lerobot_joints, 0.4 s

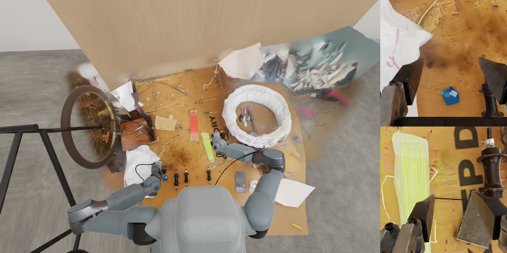R joints -6 55 -73 78 107 -18 44, 528 -190 102, 41 -7 -91, 14 -98 13, 47. L joints 52 -22 36 -122 -82 10 -49, 328 238 192, 52 -4 -85, -9 -100 0, 64. Camera 72 37 1518, 39 -1 -92, -4 -100 0
{"right_j1.pos": -5.5, "right_j2.pos": 55.3, "right_j3.pos": -73.4, "right_j4.pos": 78.1, "right_j5.pos": 107.1, "right_j6.pos": -17.7, "right_j7.pos": 43.6, "right_grip.pos": 47, "left_j1.pos": 52.1, "left_j2.pos": -22.3, "left_j3.pos": 36.1, "left_j4.pos": -121.7, "left_j5.pos": -81.9, "left_j6.pos": 10.3, "left_j7.pos": -49.1, "left_grip.pos": 63}

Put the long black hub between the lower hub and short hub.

{"right_j1.pos": -8.4, "right_j2.pos": 51.6, "right_j3.pos": -73.7, "right_j4.pos": 77.1, "right_j5.pos": 96.9, "right_j6.pos": -13.6, "right_j7.pos": 43.9, "right_grip.pos": 45, "left_j1.pos": 52.1, "left_j2.pos": -22.3, "left_j3.pos": 36.1, "left_j4.pos": -121.7, "left_j5.pos": -81.9, "left_j6.pos": 10.3, "left_j7.pos": -49.1, "left_grip.pos": 63}
